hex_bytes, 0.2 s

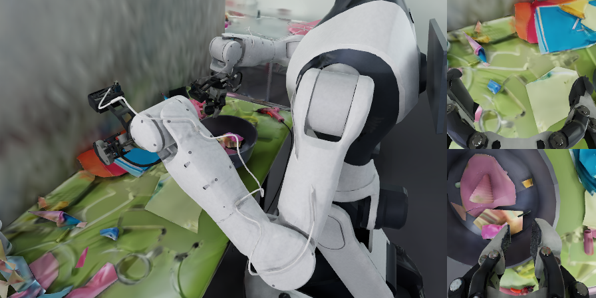R -44 591 926, -21 95 -21, -67 2 75, 26. L -253 434 554, -61 58 54, 66 0 75, 120. Camera 729, 0 64 77, 100 0 0

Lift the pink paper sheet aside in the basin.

8207E38568247CD7C4CA0800800800800800800000
